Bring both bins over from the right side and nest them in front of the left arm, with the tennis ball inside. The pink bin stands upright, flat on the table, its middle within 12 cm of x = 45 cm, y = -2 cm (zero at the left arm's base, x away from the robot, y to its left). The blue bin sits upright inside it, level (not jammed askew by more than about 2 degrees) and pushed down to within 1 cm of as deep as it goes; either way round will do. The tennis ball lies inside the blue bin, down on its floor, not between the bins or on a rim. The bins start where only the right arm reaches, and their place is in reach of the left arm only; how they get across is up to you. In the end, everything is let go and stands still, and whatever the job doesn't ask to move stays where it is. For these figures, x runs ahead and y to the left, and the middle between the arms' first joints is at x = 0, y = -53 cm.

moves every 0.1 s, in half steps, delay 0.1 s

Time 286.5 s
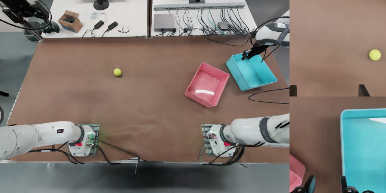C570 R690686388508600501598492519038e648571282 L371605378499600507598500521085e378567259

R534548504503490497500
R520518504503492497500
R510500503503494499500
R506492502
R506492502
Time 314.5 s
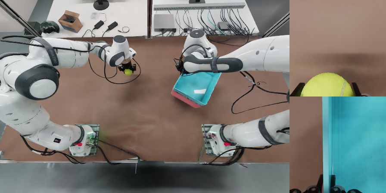C570 R571697365507600495584491447008e627572284 L463713379499600502600501501066e400584299

R502492492 L506500494
R502494492 L506498494
R502494492 L506498494
R504494493 L506498494
R504494493 L506498494
R504494493 L506498494
R504494493 L504498495
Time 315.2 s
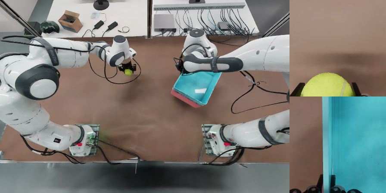C570 R570696365507600495584491446008e627572284 L464713379499600501600501502066e400584299

R504494493
R504494495
R502494494
R501494496
R503494497
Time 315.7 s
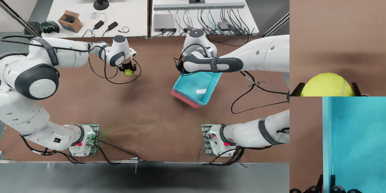C570 R571696365508599494584490447008e627572284 L464713379500600500600500502066e400584299

R503494497
R503494499
R503494499
R503494499
R503494497
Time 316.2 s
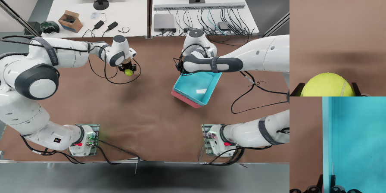C570 R571696365508599494584490447008e627572283 L464713379500600500600500501066e400584299

R503494497
R503494497
R503496497
R503496497
R503498497
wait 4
R479500487500496500491
R455502476500492500491
R406508452500478500491
R367512435500466500491
R337516426498452499491
R320522425498444499491
